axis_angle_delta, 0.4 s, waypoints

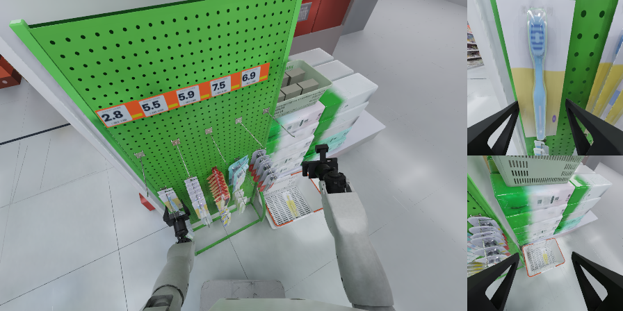R 605 -298 943, 80 -9 -60, 2 -98 18, 89. L 501 360 696, 92 39 1, 39 -92 -1, 77. Base. Camera 161 60 1646, 56 0 -83, 0 -100 0

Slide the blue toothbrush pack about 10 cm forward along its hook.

right position: 0.0 0.0 0.0; gripper: 8.9
left position: 0.1 0.2 0.0; rotation: 0.48 -0.57 0.67 0.2; gripper: 6.0
base: 0.0 0.0 0.0
